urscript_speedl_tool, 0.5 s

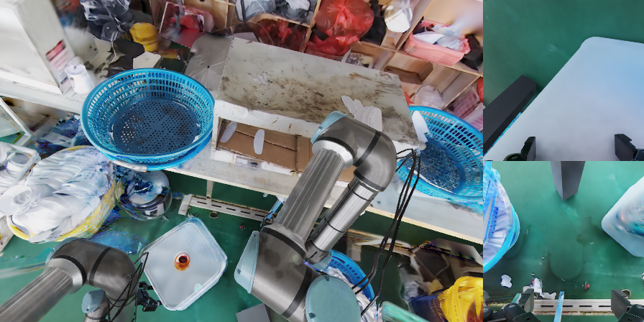R 310 1113 355, 1 100 0, -98 1 19, 87. L -209 1358 112, 70 70 14, -57 42 71, 88. Camera 1703, 11 83 55, 99 -13 0

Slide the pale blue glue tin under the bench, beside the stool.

speedl(in_tool([0.000, 0.000, 0.000, 0.00, 0.00, 0.00]), a=5) # right
rq_move(0) # right
speedl(in_tool([-0.006, -0.003, 0.005, -0.01, 0.00, -0.01]), a=5) # left
rq_move(0) # left
